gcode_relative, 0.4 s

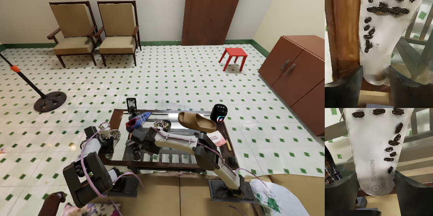R 198 147 135, 40 2 -92, -27 -95 -14, 61. L 179 421 112, 37 5 -93, 16 -99 1, 46. Camera -108 53 899, 65 3 -76, 4 -100 -1

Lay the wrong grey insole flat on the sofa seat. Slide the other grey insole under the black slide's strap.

T1 G91 G1 X-36.0 Y4.2 Z17.3 A0.4 B-0.2 C0.2 S45.4
T2 G91 G1 X-0.7 Y-12.3 Z51.4 A0.0 B-0.3 C0.0 S1.5
